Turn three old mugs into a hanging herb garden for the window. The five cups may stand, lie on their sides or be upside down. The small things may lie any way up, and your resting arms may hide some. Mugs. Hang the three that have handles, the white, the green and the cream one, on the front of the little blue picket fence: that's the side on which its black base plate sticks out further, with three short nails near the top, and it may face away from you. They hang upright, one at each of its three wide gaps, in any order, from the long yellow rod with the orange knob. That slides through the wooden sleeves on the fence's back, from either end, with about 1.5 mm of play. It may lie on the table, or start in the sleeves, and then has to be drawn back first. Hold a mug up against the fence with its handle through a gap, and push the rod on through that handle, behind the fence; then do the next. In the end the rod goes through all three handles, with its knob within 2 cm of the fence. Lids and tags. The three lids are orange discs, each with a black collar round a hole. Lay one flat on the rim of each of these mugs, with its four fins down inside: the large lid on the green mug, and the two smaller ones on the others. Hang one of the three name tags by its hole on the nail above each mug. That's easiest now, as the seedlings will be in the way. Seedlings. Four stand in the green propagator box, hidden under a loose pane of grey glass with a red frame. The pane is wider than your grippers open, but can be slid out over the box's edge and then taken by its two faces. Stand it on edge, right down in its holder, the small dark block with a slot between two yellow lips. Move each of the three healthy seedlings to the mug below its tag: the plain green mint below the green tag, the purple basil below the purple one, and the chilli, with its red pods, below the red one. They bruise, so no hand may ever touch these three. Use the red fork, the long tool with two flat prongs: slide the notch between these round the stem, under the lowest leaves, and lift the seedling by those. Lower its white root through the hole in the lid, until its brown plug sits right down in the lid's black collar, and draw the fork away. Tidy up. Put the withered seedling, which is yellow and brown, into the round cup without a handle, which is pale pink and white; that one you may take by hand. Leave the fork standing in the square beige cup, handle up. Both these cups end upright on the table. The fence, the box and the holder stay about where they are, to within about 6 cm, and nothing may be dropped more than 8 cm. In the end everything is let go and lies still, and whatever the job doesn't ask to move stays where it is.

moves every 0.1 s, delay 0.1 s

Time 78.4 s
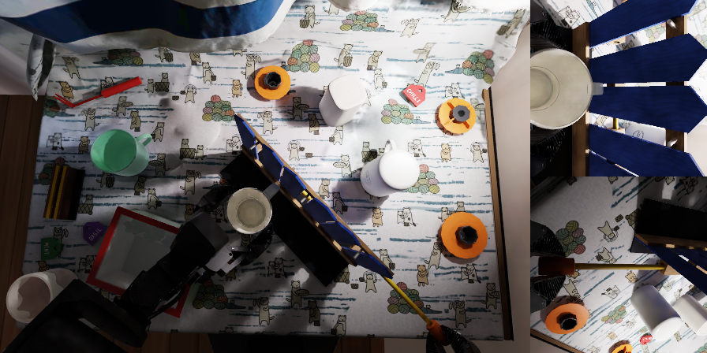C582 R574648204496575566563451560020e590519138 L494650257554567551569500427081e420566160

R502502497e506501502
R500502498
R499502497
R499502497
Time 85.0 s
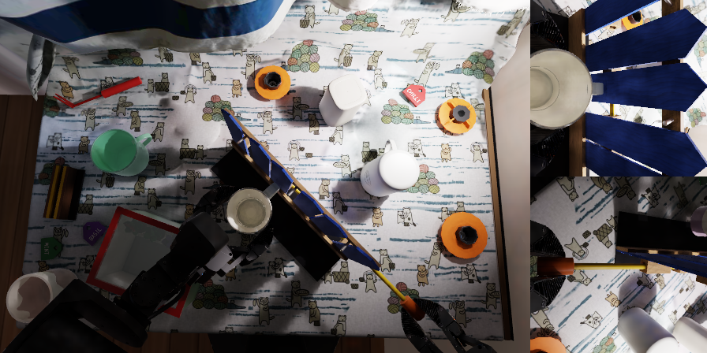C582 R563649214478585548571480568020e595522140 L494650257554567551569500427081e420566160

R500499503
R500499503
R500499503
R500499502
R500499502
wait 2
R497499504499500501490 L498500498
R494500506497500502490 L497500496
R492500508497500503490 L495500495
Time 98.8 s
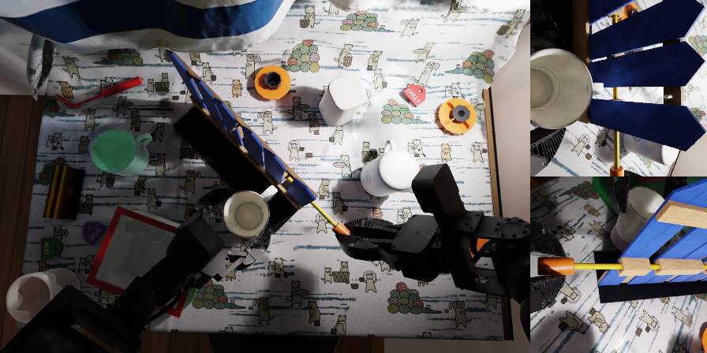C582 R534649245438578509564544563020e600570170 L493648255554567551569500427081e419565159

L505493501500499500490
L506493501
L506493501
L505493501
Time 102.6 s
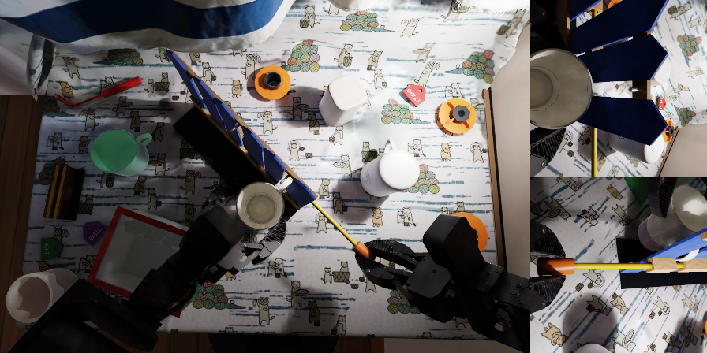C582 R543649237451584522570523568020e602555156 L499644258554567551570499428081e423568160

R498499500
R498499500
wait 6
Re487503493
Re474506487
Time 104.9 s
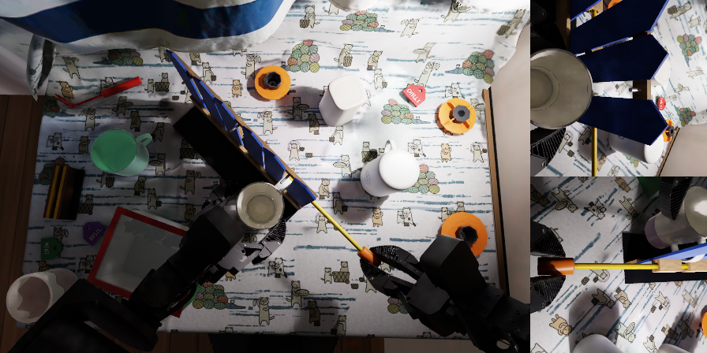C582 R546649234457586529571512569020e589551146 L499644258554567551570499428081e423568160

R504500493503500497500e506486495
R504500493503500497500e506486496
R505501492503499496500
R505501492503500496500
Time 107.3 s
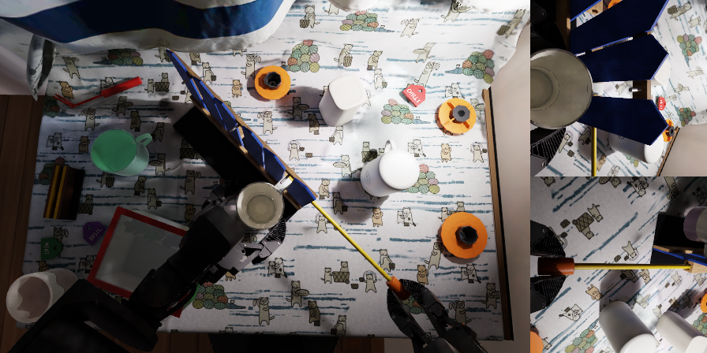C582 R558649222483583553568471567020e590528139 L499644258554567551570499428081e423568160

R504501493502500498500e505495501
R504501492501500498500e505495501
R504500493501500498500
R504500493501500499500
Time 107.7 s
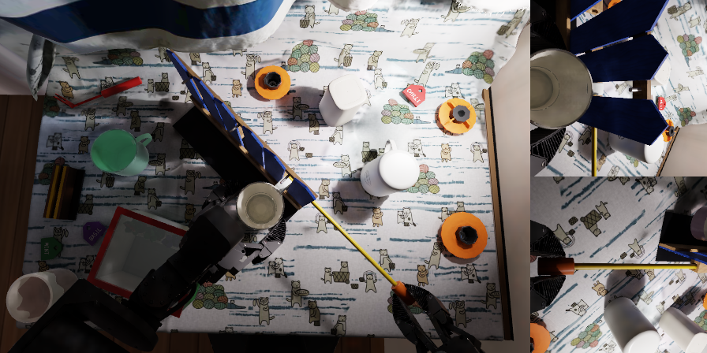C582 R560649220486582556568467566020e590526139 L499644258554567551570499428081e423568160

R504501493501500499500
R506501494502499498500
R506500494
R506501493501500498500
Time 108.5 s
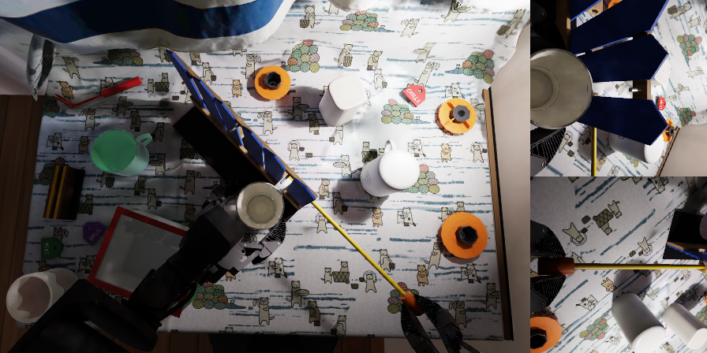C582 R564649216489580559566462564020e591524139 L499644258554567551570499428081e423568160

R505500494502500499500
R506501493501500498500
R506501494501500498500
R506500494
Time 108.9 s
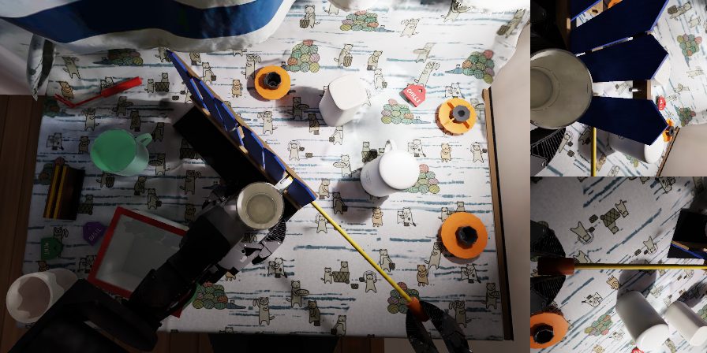C582 R566649213491579561565458563020e591522139 L499644258554567551570499428081e423568160

R506501494501500498500
R505501494
R505501493501500499500
R505500493502500499500
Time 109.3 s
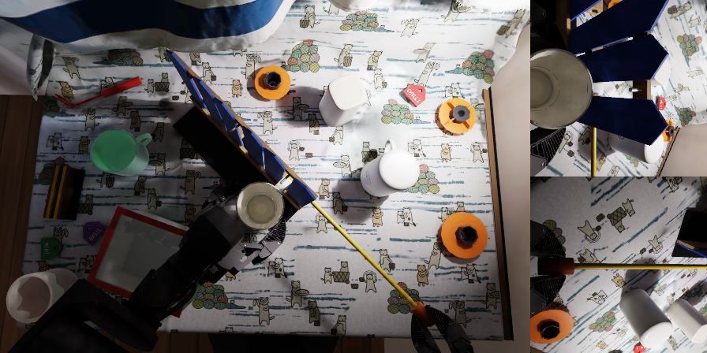C582 R568649211492578563565456562020e591522139 L499644258554567551570499428081e423568160

R506500494502499498500
R505500494
R505501494501500498500
R506501494
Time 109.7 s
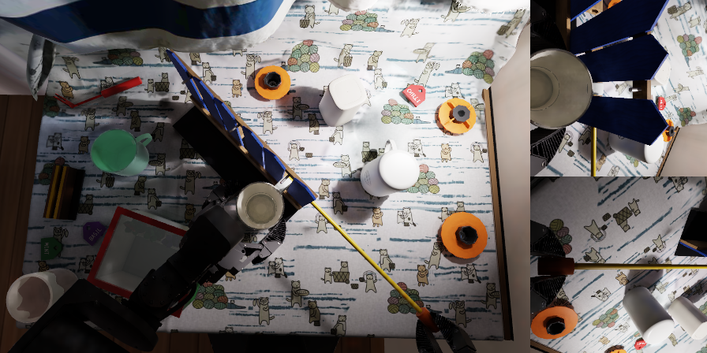C582 R571648209494576564563453562020e592521139 L499644258554567551570499428081e423568160

R505501494501500499500
R505500494502500498500
R505500494
R505501494501500499500
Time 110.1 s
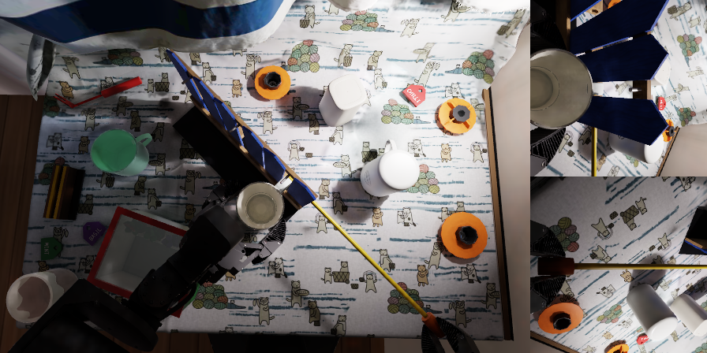C582 R572648207496575566562450560020e592521139 L499644258554567551570499428081e423568160

R506500494501500498500
R506500494
R505500494501500498500
R505501494502500498500
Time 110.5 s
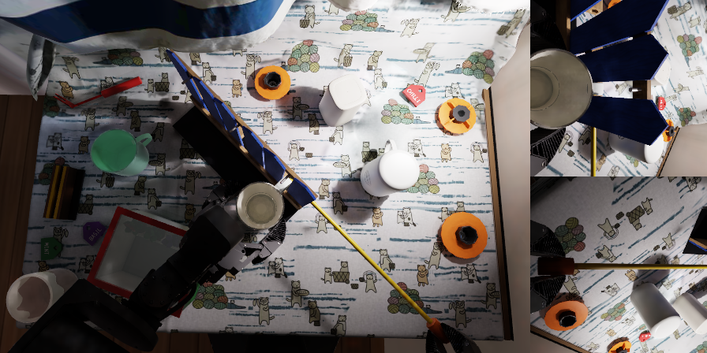C582 R574648205497574567561448560020e592520139 L499644258554567551570499428081e423568160

R505501494
R505501495501500499500
R505500496502500498500
R503500497
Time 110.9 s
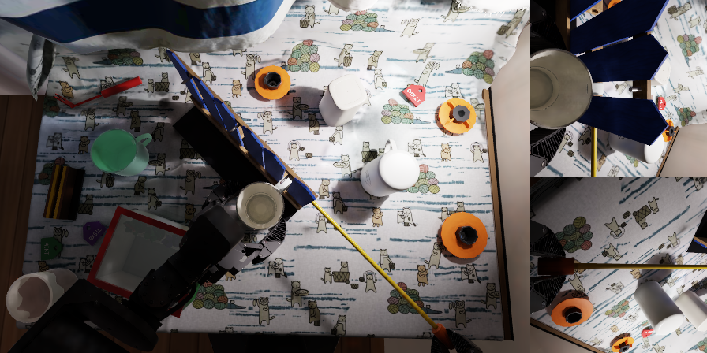C582 R577648203499572569560445558020e592520139 L499644258554567551570499428081e423568160

hold
hold
hold
L502502501
L503505502
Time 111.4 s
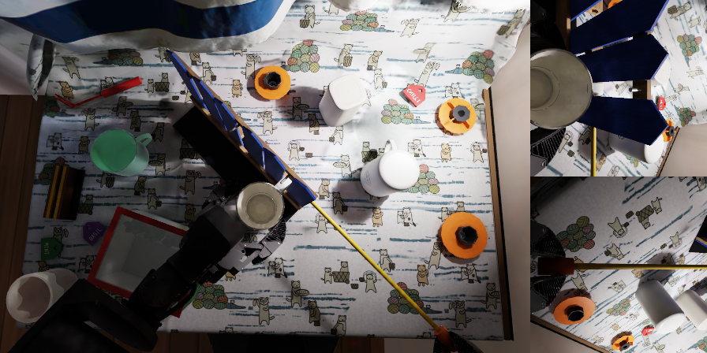C582 R577648202500572569560445558020e592520139 L499644259554567551570499428081e423568160

L503505503
L503505504
L504505504
L504505503
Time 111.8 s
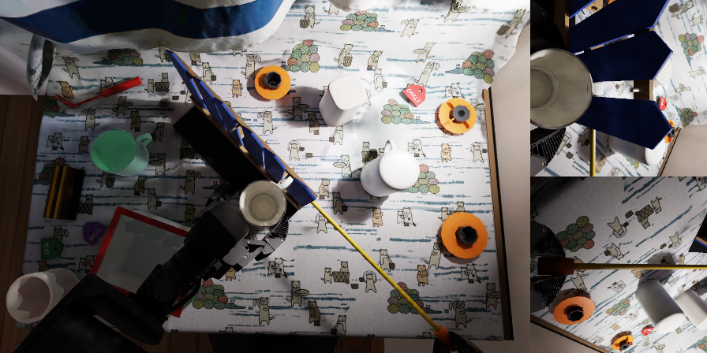C582 R577648202500572569560445558020e592520139 L501646260554567551570499428081e424570161

L504505503
L504505503
L503504503
L503504504
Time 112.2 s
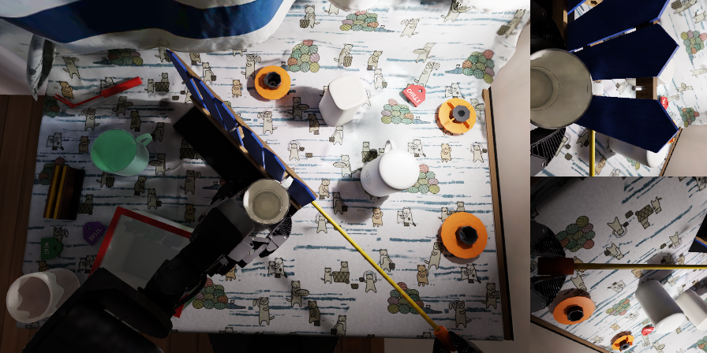C582 R577648202500572569560445558020e592520139 L502648261554567551570499428081e425571163

L503505504
L503505504
L502503502e497503505
Le496502504
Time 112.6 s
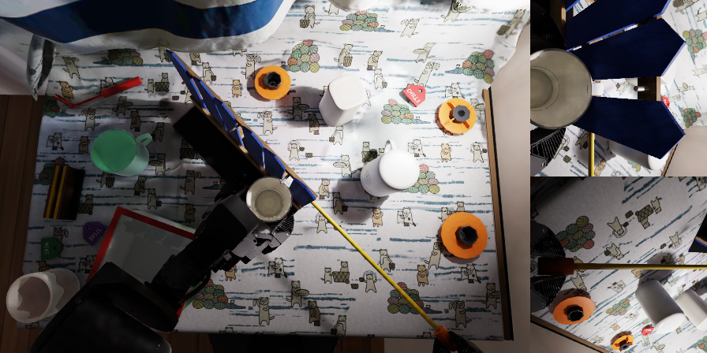C582 R577648202500572569560445558020e592520139 L503650262553567551570499428081e426573164

hold
hold
hold
R498500502499500501500
R496500504
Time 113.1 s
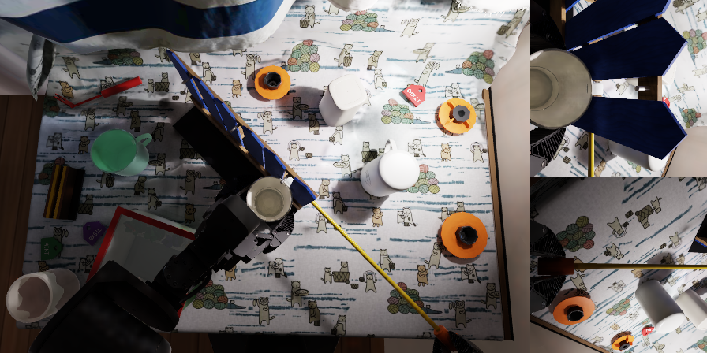C582 R577649202499572569560445558020e592520139 L503650262553567551570499428081e425573165

R495500506499499501500
R497500504
R497500505499500501500
R496500506
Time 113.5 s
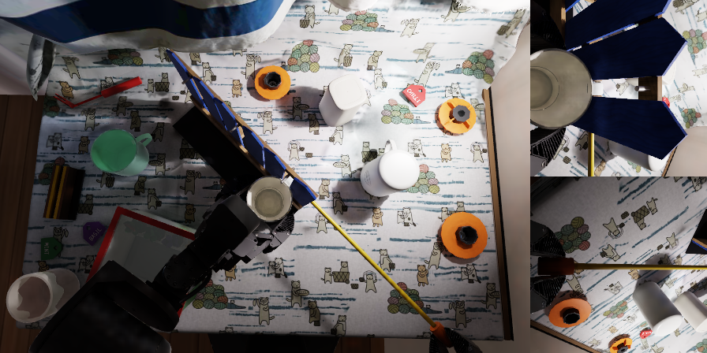C582 R575649204498573568560447559020e592521139 L503650262553567551570499428081e425573165

R495499507499500501500
R496500504
R496500504499500501500
R496500505498500502500
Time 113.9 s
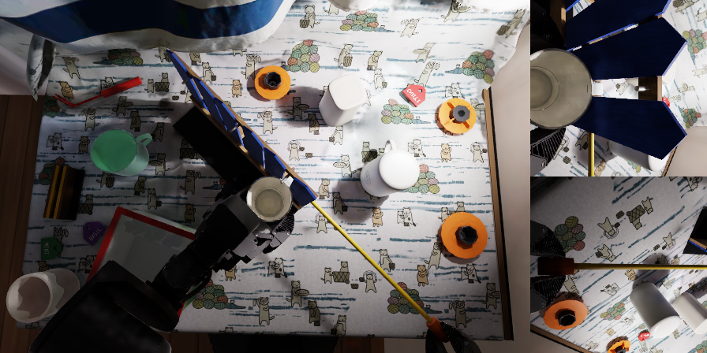C582 R574649206497574567561448560020e591521139 L503650262553567551570499428081e425573165

R495499506
R497499504
R497500504499500501500
R495500505
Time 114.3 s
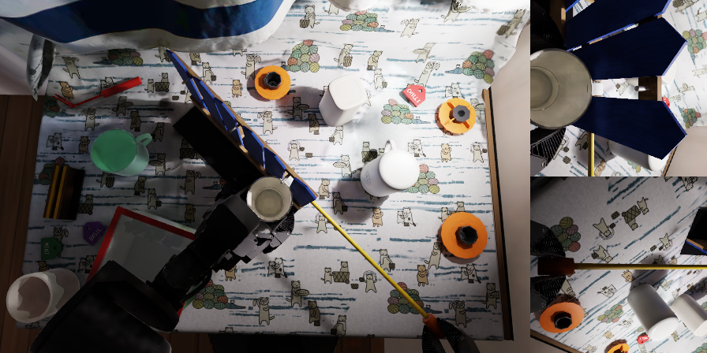C582 R572649207496575566562450561020e591521139 L503650262553567551570499428081e425573165

R495499506499500502500
R496500504
R497500505499499501500
R496500506
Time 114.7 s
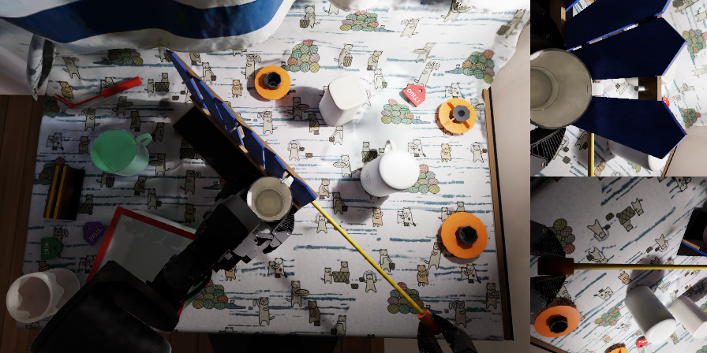C582 R571649209494576564563453562020e591521139 L503650262553567551570499428081e425573165

R495499507499500501500
R496499504
R496499504499500502500
R495500504498500502500
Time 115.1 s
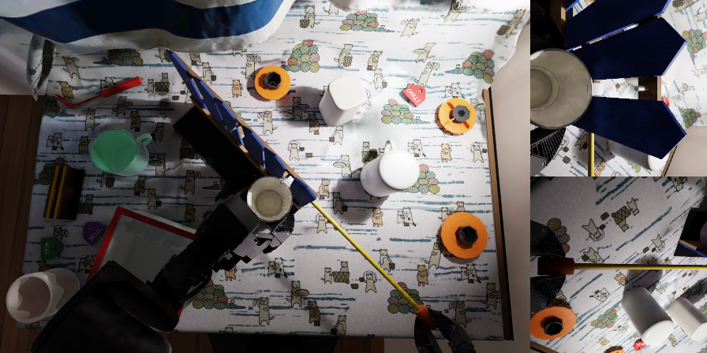C582 R569649211493577563564455562020e591522139 L503650262553567551570499428081e425573165

R495500507
R497499505
R496499504499500501500
R495500504498500502500
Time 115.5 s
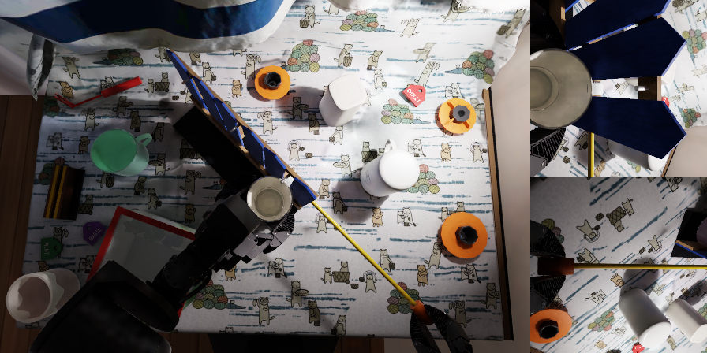C582 R568649212492578562564456563020e591522139 L503650262553567551570499428081e425573165

R494500506
R496499504
R496499504499500501500
R495500505498500502500
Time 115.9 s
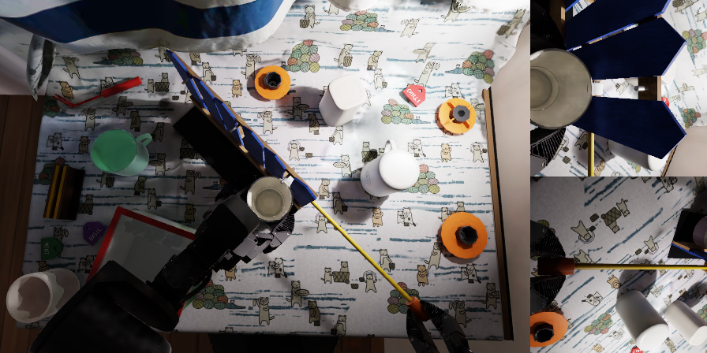C582 R566649214491579561565459564020e591523139 L503650262553567551570499428081e425573165

R494500506
R497499504
R496499504499500501500
R495500505498500502500
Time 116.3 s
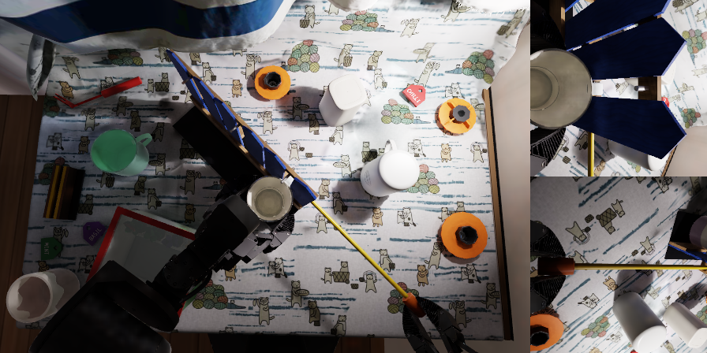C582 R564649216489580559566461565020e591524139 L503650262553567551570499428081e425573165

R494500506
R496499504499500501500
R496499504499500502500
R495499505498500502500
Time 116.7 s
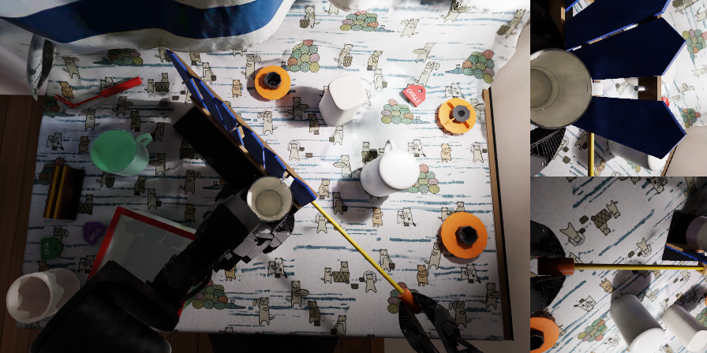C582 R562649217487581558567464565020e590525139 L503650262553567551570499428081e425573165

R495499507
R497499505
R496500504499500501500
R495500504498500502500
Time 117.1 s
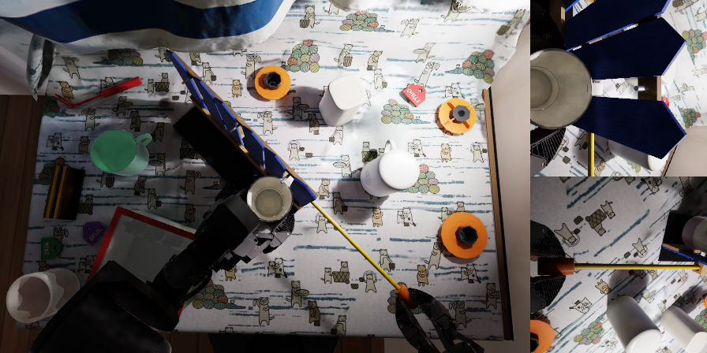C582 R561649219487582556567466566020e590526139 L503650262553567551570499428081e425573165

R494499506
R496499504
R496499504499500502500
R495500505
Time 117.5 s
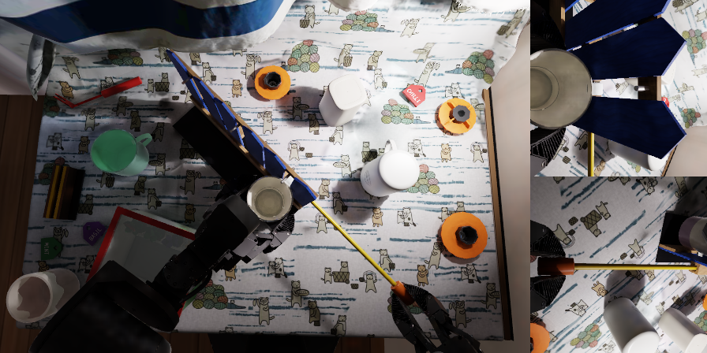C582 R559649220485582555568468566020e590527139 L503650262554567551570499428081e425573165

R495499507499500501500
R496499505
R498499502
hold
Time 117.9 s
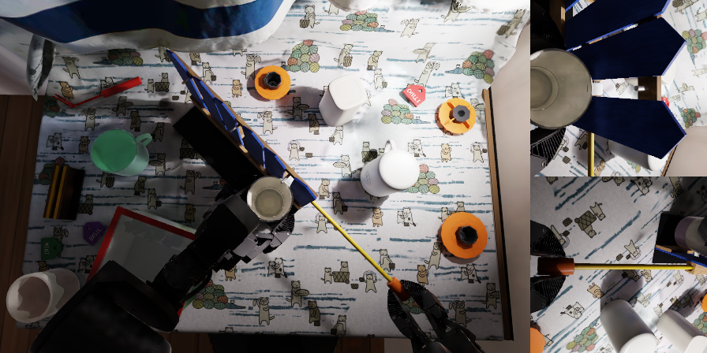C582 R558649222484583554568470567020e590528139 L503650262554567551570499428081e425573165

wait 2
L500501501
L500503501
L500504501
L500505500
L500503500500500500514
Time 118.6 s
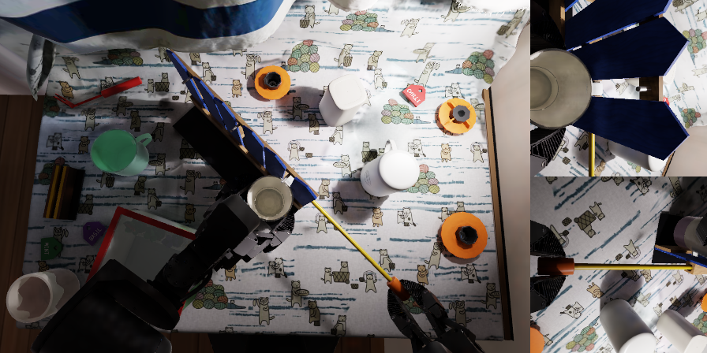C582 R558649222484582554568469567020e590529139 L503651262554567551569499428081e425573165

L500502500500500500514
L500502500500500501512
L499503499499500501506
L498503499
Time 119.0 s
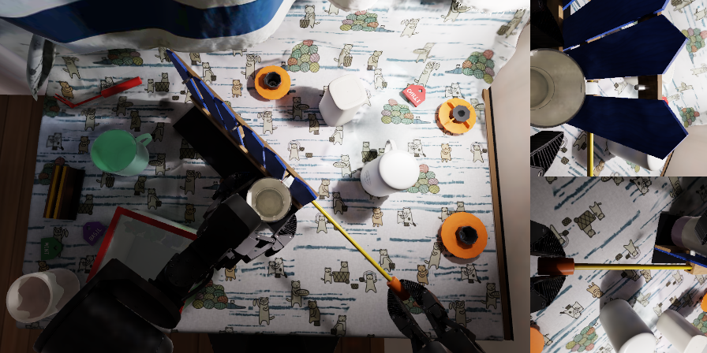C582 R558649222484582554568469567020e590529139 L504651262554567551569500428093e425574165

L498502499
L498502499
L498502499
L498502499
L498502499
L498502499
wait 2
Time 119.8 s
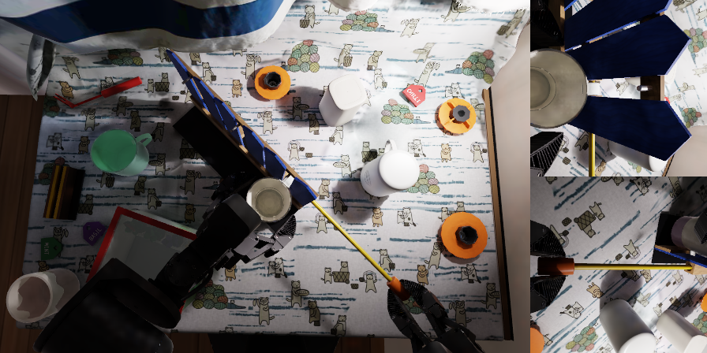C582 R558649222484583554568470567020e590528139 L503651262554567551569499428093e425572164

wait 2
L494493494
L487485487
L484480484
L484479484
L476483492500502499500
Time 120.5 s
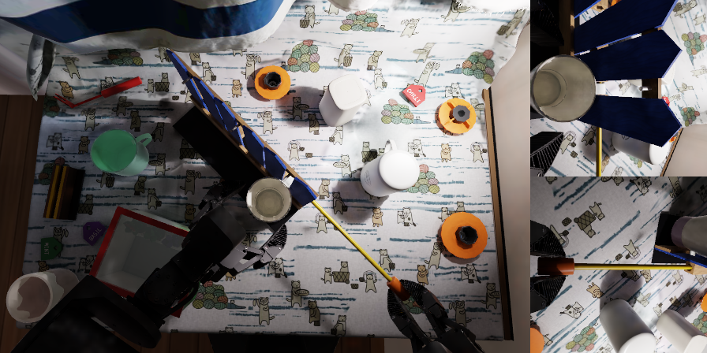C582 R558649222484583554568470567020e590528139 L498644257554567551569499428093e420567161

L468488500500505498500
L470493505501504499500
L470497509501504499500
L469499511500505498500
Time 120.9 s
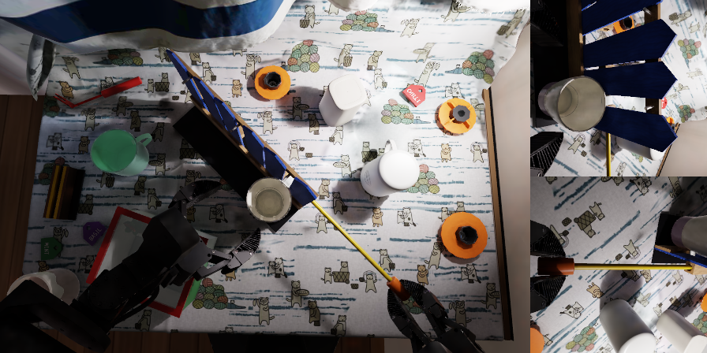C582 R558649222484583554568470567020e590528139 L488640257560565547565496424093e412561161

L462502516500505500500
L474501512500504500500
L474500513501503500500
L470499513501504499500
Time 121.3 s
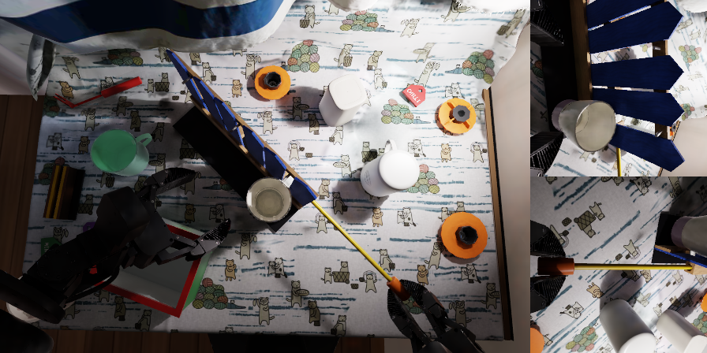C582 R558649222484583554568470567020e590528139 L476641261564564543560494420093e405559165

L463499517501504500500
L475499513501503500500
L475500514501503500512
L471501514501505499512
